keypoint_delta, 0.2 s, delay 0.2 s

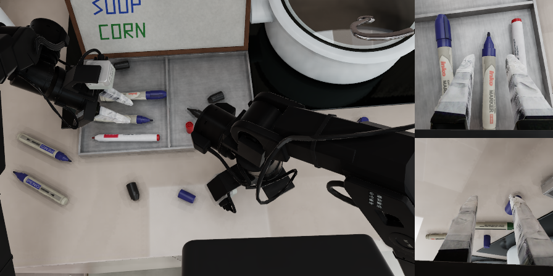R 112 632 170, 24 96 12, -47 1 88, 35. L -160 624 290, 74 67 -5, -7 0 -100, 32. Camera 684, 0 94 35, 100 0 0

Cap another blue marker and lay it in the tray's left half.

R513489524498500493501499504 L499500500500500496501500505
